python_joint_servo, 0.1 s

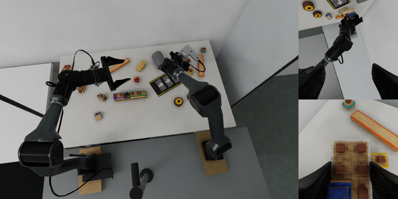R joints 23 126 -93 -42 60 101, 499 -239 75, 40 -46 -79, -83 -55 -10, 63. L joints -10 85 -66 -76 61 -67, 333 77 308, 31 -90 -32, 94 23 27, 81. Camera -46 -5 908, 37 -2 -93, -9 -100 -2
right.servo_j([0.403, 2.199, -1.619, -0.738, 1.044, 1.764])
right.gripper.move(0.063)
left.servo_j([-0.177, 1.476, -1.160, -1.330, 1.072, -1.166])
left.gripper.move(0.081)

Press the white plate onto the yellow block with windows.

right.servo_j([0.380, 2.142, -1.523, -0.766, 0.991, 1.804])
right.gripper.move(0.022)
